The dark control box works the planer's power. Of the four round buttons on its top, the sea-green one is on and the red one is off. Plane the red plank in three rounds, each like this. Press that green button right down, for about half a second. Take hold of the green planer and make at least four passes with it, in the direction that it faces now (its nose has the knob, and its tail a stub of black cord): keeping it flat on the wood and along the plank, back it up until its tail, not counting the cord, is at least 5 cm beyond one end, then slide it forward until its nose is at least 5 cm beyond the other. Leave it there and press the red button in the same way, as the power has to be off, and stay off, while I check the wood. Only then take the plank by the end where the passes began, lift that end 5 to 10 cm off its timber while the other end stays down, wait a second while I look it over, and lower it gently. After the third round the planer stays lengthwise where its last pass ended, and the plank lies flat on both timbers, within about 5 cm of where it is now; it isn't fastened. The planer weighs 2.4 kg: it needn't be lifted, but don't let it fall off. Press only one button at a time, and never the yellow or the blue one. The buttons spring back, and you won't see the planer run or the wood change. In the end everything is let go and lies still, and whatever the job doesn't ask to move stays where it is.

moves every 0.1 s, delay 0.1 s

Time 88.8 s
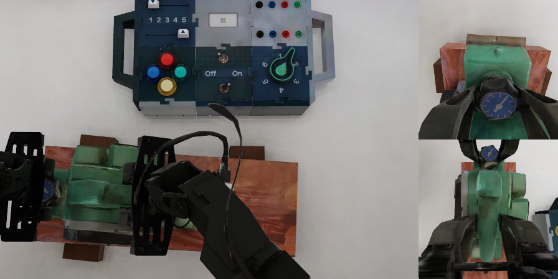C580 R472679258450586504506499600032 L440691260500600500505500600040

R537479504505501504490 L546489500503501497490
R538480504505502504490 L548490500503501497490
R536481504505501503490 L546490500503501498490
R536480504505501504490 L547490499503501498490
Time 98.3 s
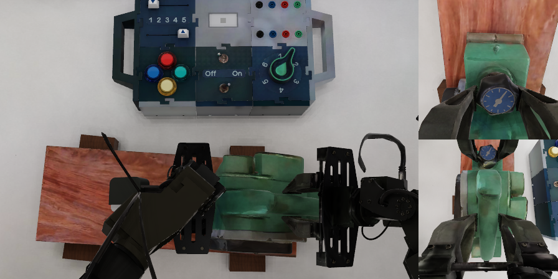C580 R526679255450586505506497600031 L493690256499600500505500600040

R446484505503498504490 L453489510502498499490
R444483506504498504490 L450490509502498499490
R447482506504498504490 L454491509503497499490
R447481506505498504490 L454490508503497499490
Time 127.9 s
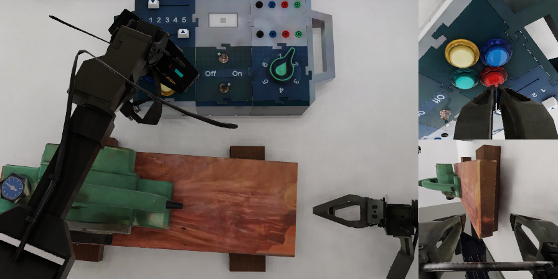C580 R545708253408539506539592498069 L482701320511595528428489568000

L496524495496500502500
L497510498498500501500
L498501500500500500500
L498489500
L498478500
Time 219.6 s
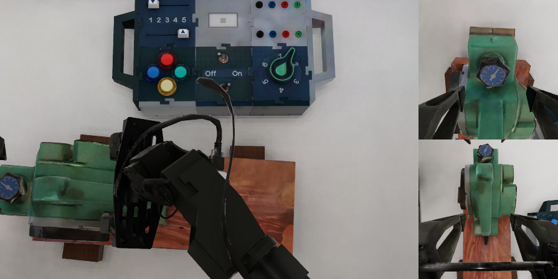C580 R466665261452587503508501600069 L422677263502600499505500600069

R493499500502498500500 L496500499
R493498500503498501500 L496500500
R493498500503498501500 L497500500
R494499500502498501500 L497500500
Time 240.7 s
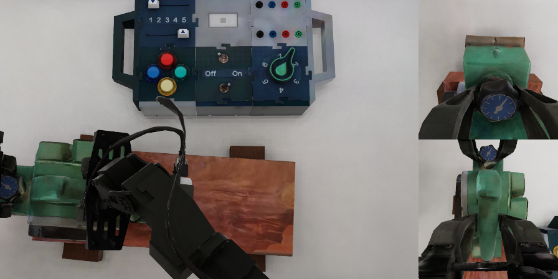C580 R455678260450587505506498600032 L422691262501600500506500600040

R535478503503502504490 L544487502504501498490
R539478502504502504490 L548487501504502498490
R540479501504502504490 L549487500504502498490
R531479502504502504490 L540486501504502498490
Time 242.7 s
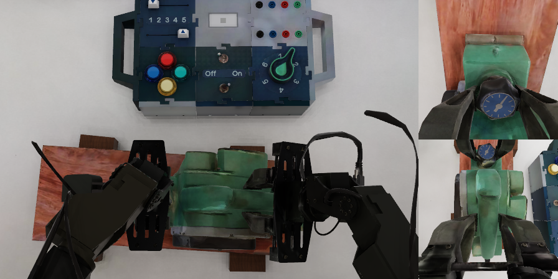C580 R516678256451587506507497600031 L482691257501600500505499600040

R533489501503501502490 L542486499503503497490
R532489501503501502490 L542486498503502497490
R529490501503501501490 L538485498503502497490
R503488501503501502490 L512486503502501499490
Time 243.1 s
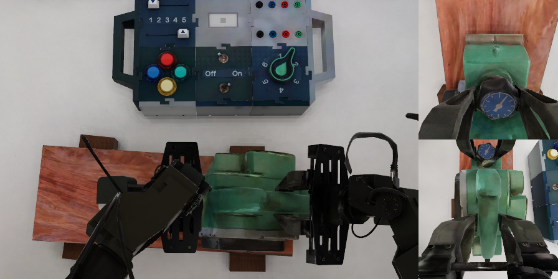C580 R527679255451587506507497600031 L493690257501600500505500600040

R481486501503500504490 L488488508502500500490
R476486501503499504490 L481489509
R465486502504499504490 L472489508
R457485504504499504490 L464487508503499499490
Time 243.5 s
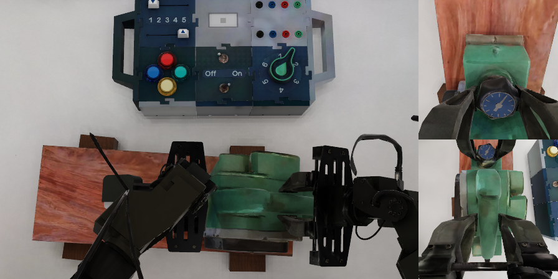C580 R524679255451587506508497600031 L491691257500600499507501600040

R449483506504499504490 L456487510503499499490
R446483507504499504490 L453487510504499499490
R455482507504498504490 L461487509504498499490
R455481507504498504490 L462487509504498498490
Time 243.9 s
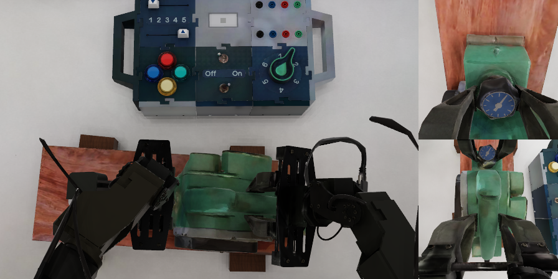C580 R510678255450587507508497600031 L477691258500600499507501600040

R452480508504499505490 L460487510504499498490
R456479507504499505490 L463488510504499499490
R454479507504499505490 L461488509504499499490
R451479506504499505490 L459489508504499499490
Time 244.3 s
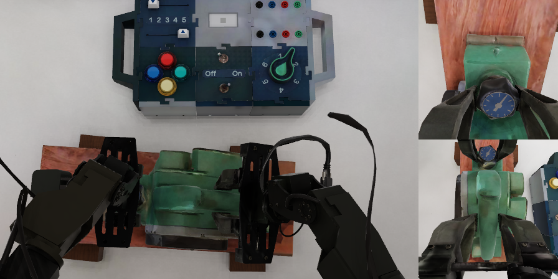C580 R500678256450587506507497600031 L466691258500600499507501600040

R455478506505499505490 L463488508504499499490
R454478505504499505490 L462489508504499499490
R451478505504499505490 L459489509504498499490
R456478505504499505490 L463490508504498500490
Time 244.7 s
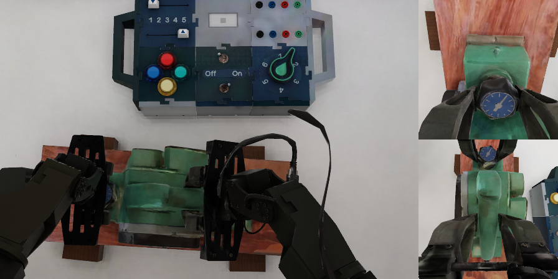C580 R488678257450587506508497600031 L454691260501600500507500600040

R453477504504499505490 L461489507504498500490
R450477503504499505490 L458489507504499500490
R455477503504499505490 L462489507504499500490
R453477501503498505490 L461489507504499500490
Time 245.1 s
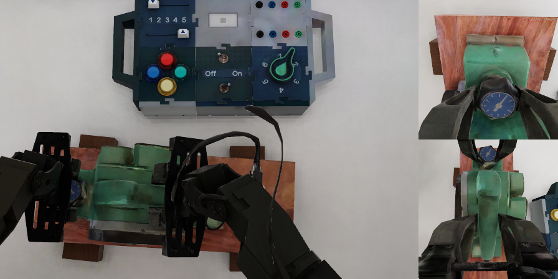C580 R476678258450586506508497600031 L443691261501600500507500600040

R451477502503498505490 L458489508505499500490
R455477501503499505490 L462489506504499501490
R454477499503499506490 L462489506504499501490
R454476500503499505490 L461489506504499501490
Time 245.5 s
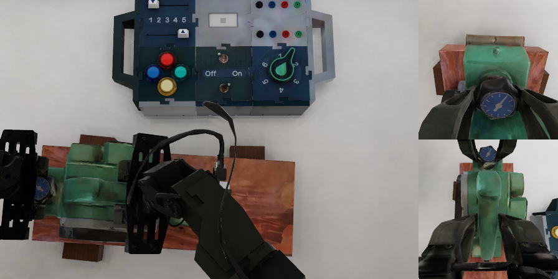C580 R465678259450587506507498600031 L431691261501600500506500600040

R463476499503499505490 L470489505504499501490
R467476498503498505490 L474489505504499501490
R468476498503498505490 L475489506504499501490
R473476498503499506490 L480489505504499500490
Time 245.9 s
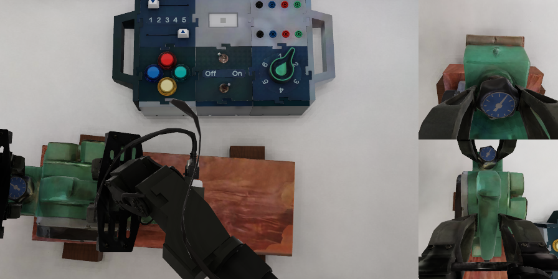C580 R456678260450587505507498600031 L423691262500600501506499600040

R483482497503499504490 L489492504503500500490
R490487497502499503490 L496494502
R493491497501499502490 L497496501502500500490
R494494497500499501490 L498497501
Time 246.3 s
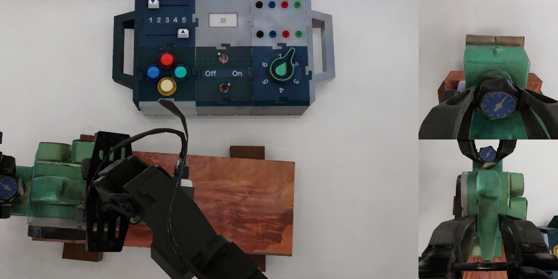C580 R454678260450586505507498600031 L421691262501600501506499600040

R495495497 L498498501501500500490
R496496498500499501490 L498499500
R497498498500500500490 L499500499
R497500497 L499501499500501500490
R499502497499499499490 L500502498
R499505497 L500503498499501500490
R499504497 L500502498
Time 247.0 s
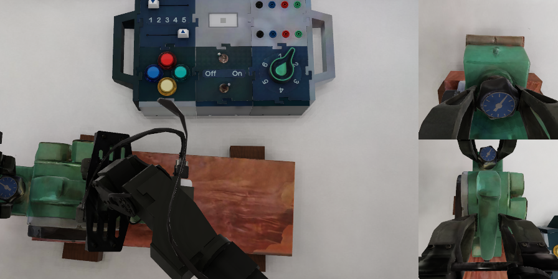C580 R454678260450587505507498600031 L421691262501600501506499600040

R499504497 L500502498
R499504497 L500502498
R499504497 L500502498
R499504497 L500503498
R499504497 L500502498
R499504497 L500502498
R499504497 L500502498
R499504497 L500502498
R499504497 L500502498
R499504497 L500502498
R499503497 L500502498
R499504497 L500502498
R496489501501500502490 L501493502502500499490
R494474506503501504490 L503484506505501499490
R504476506503501504490 L512485506504501499490
R513478506504501504490 L522486504504501499490
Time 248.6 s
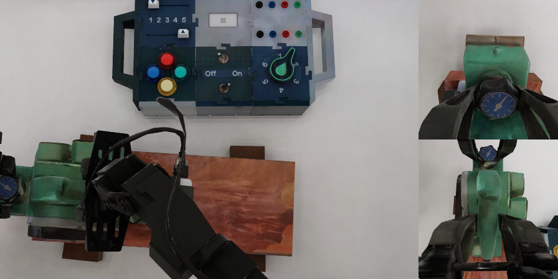C580 R454678260451587505507498600031 L421691262501600501506499600040

R526478505504502504490 L535486503504501499490
R535478504503502504490 L544487502504501499490
R539478503503501504490 L549487501504501498490
R540478502504502504490 L550486501504501498490
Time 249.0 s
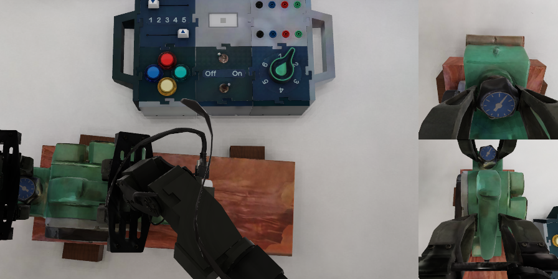C580 R465678259451587505506498600031 L432691261501600500506500600040

R531478502504502504490 L542487501504502498490
R532478502504502504490 L542486502505502498490
R534479503504502505490 L545487502504501498490
R531479504504502505490 L542486504504502498490
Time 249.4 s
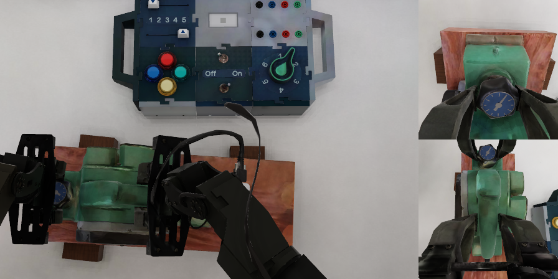C580 R477678258451587505506498600031 L444691259501600500506500600040

R532479504504502504490 L544486504504502498490
R535480504504502504490 L547486503504502498490
R530479504505502504490 L542486503504502498490
R532480504505502504490 L544486503504502497490
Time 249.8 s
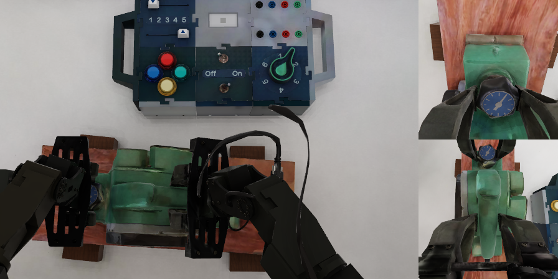C580 R489678257451587505506498600031 L456691259501600500506500600040

R535481503505502504490 L546486502504502497490
R531481504504502503490 L542485502504501497490
R533482503504502503490 L544485502504501497490
R535484503504502503490 L546485502504502497490
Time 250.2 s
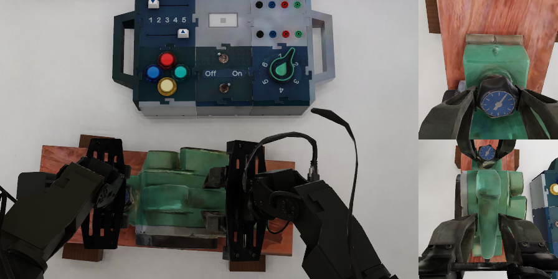C580 R500678257451587505506498600031 L467691258501600500506500600040

R532484503504502503490 L543484502504502497490
R533485503504502503490 L544483501504502497490
R536486502504502502490 L546483501504502497490
R532487503504502502490 L542483501504502497490
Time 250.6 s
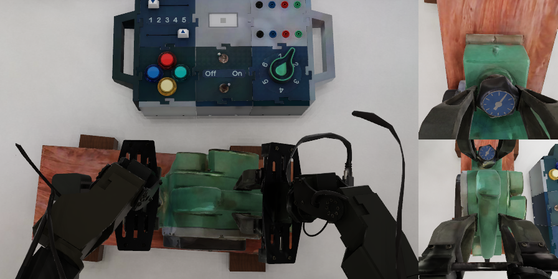C580 R512678256451587506507497600031 L479691257501600500506500600040

R533488502503502502490 L543483500504502497490
R534488502504502502490 L544482500504502497490
R534489502504502501490 L544482499504501496490
R530489502503502501490 L540483499504501496490
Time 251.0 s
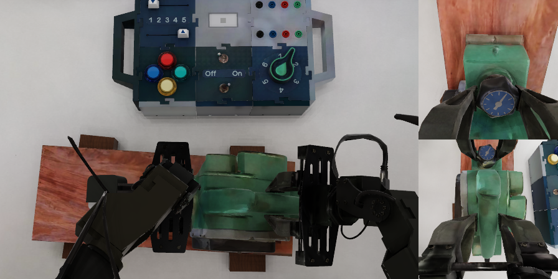C580 R524678255451587506507497600031 L490691256500600500506500600040

R505488502503501502490 L513484505503500498490
R483486502503500504490 L490485510503499499490
R478486503503500504490 L483485511503499499490
R467485504504500504490 L474485510503499499490
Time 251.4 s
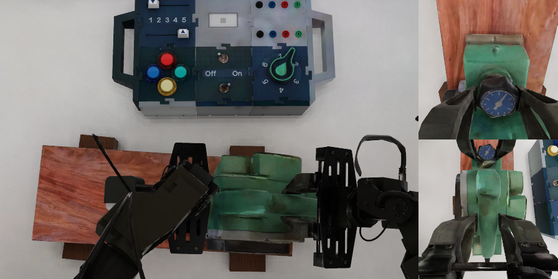C580 R525678255451587506508497600031 L492691256500600499507501600040

R458484506504499504490 L465485510503498499490
R449483507504499504490 L457486511504498499490
R446483508504499504490 L453486511504497499490
R455482508504499504490 L462486510504497498490
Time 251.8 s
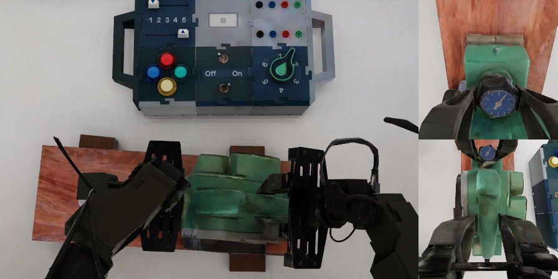C580 R514678255451587506509498600031 L480691257500600499508501600040

R455481508505499505490 L463486510504498498490
R452479509505499505490 L461487510504498498490
R456479508505499505490 L465487510504497499490
R453478507505499505490 L463487510505497499490
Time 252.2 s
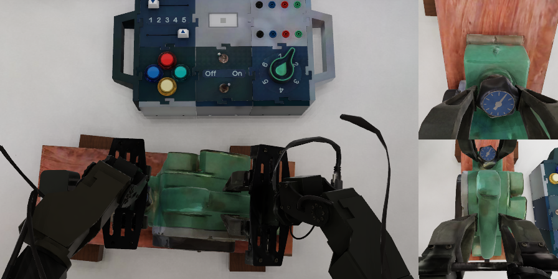C580 R502678256450587506508498600031 L468690258500600499508501600040

R451479508505499504490 L460488509505498499490
R455478507504499505490 L464487510504498499490
R454478506504499505490 L462488509504498500490
R451477506504499505490 L460488509504498500490
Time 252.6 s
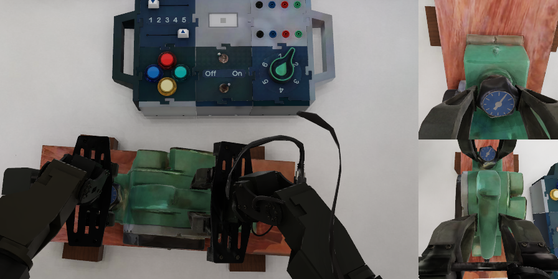C580 R491677257451587506508498600031 L457690259501600500508500600040

R454477505504499505490 L464489508504498500490
R452477504504499506490 L462489508504498500490
R451477504504499506490 L459488509505498500490
R455477504504499506490 L464489508505498500490
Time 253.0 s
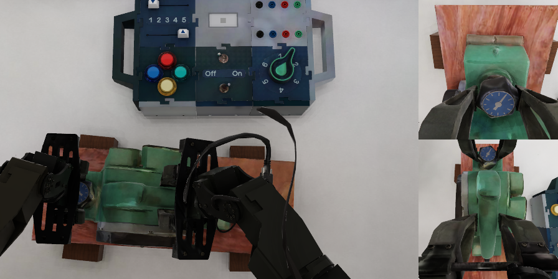C580 R479677258451587506508498600031 L445690260501600500508500600040

R453477503504499506490 L462488508505498500490
R450476503504499505490 L459488509505498500490
R454477501504499505490 L463489508504498501490
R454476501503499506490 L463488508504498501490
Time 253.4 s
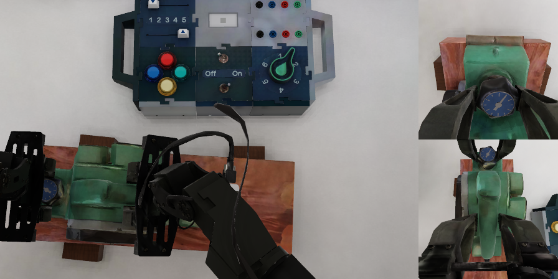C580 R467677259450587506508497600031 L433690261501600500508500600040

R454476501503499506490 L462488508504498501490
R462476499503499505490 L471488508504498500490
R467476499503499505490 L475488507504498500490
R469476500503499505490 L478487508505498501490
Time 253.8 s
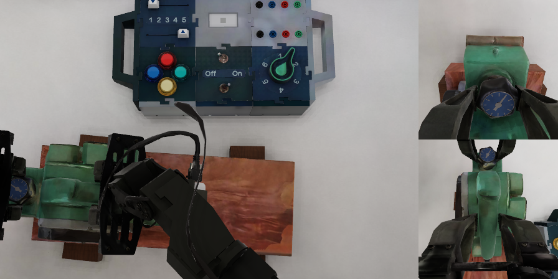C580 R458677259450587506508498600031 L424690261501600500507500600040

R474476500504499505490 L482487508505498501490
R483481498503499504490 L491490506504499500490
R491487498502499503490 L498493505503500500490
R494490499501499502490 L500495503
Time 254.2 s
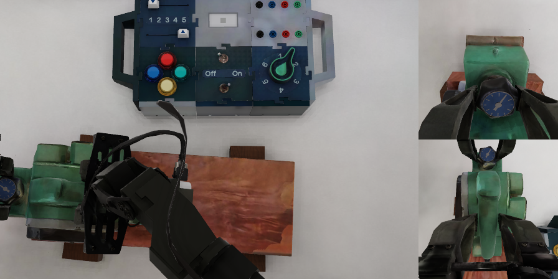C580 R454677259450587506508498600031 L421690261500600500507500600040

R495493499 L500496503502500500490
R496495499500499501490 L501497502
R497496499 L501498502501500500490
R498499499500499500490 L502499501
R498501499 L502500501
R499502499499499499490 L502501500500500500490
R500504499 L502502500
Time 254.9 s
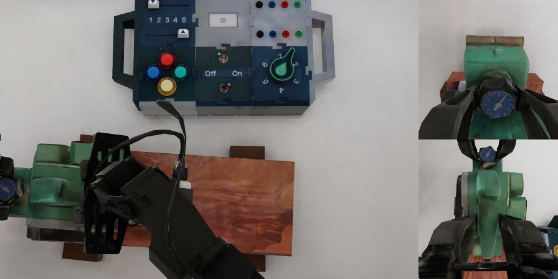C580 R454677259451587505507498600031 L421690261500600500507500600040

R500504499 L502502500
R500503499
R500504498 L502501500
R500503499 L502501500
R499504498 L502502500
R500503499 L502502500
R500503499 L502502500
R500503499 L501502500
R500503499
R500503499 L502501500
R500503499 L502501500
R500503499 L501502500
R500503499 L502501500
R500503499500500499540 L502501500500500500531
R500503499500500499540 L501501500500500500531
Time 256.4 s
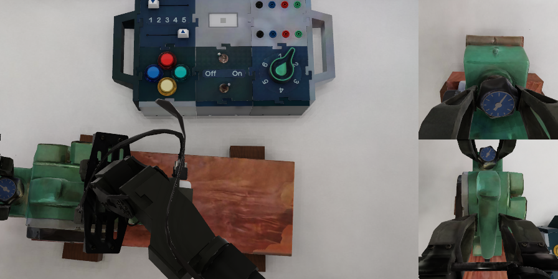C580 R454678259451587505507498600036 L421690261501600500507500600043

R499501499500500500533 L502500500500500500526
R499496498500500501514 L502498500500500500508
R499496498 L502498501
R498495499 L502498501
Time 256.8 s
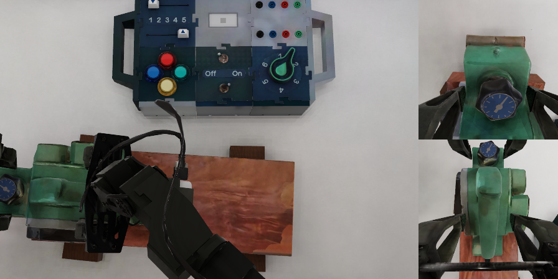C580 R455679259452588504507499600069 L421691261501600499507500600069

R498495499 L501497501
R498495500 L501497501
R505483499499501502500 L501482501
R512471498 L501468501501499500500
R517458499499503503500 L501456504
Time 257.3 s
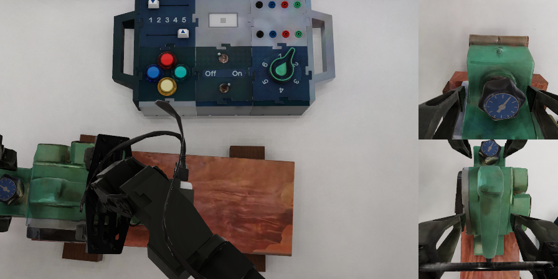C580 R456679257453588502506501600069 L421689260501600497507503600069

R521450502499504504500 L501450507504498499500
R526453503497506505500 L500454516504496499500
R530458502496507505500 L499458524504495499500
R535466502494510507500 L503471533505493499500
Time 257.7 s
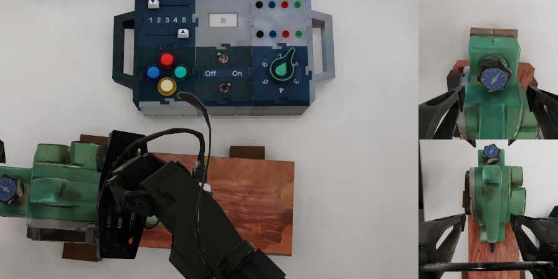C580 R463667257451587500510506599069 L421675264502600499504501600069

R538474500492511508500 L506485538504491498500
R540483501490512508500 L514493538504489497460
R541489500489512508500 L522495536505488497460
R540494500489513509500 L531495532505488497460
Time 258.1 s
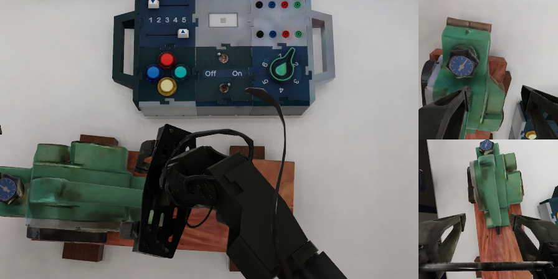C580 R477663257445583496522519596069 L424674276505600502490499600038

R539497499489513509500 L534496530505489497462
R538500499489513509500 L536495528505489497475
R538502499489513508500 L536494527506489497492
R538503499489513508500 L537494527506488497500
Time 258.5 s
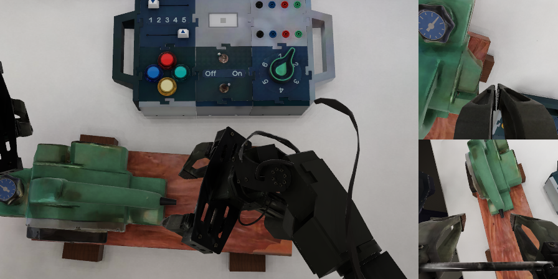C580 R490666256438578492533536588069 L435675285507600506475496597000

R538502499489513508500 L537494526506488496500
R538503499489513508500 L537494526505489496500
R538503499489513508500 L537493526506489496500
R538504499488514508500 L538494525506489497500
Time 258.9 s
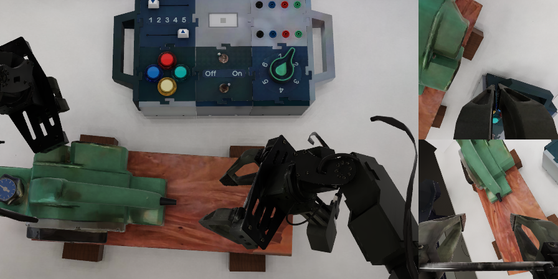C580 R504670255431571490541550576069 L447677294509599511460494592000

R538504500488514509500 L538493525506489497500
R538505499488513509500 L538493526506489497500
R538506499488513508500 L537493526506489496500
R538507499488513508500 L536495525506489496500
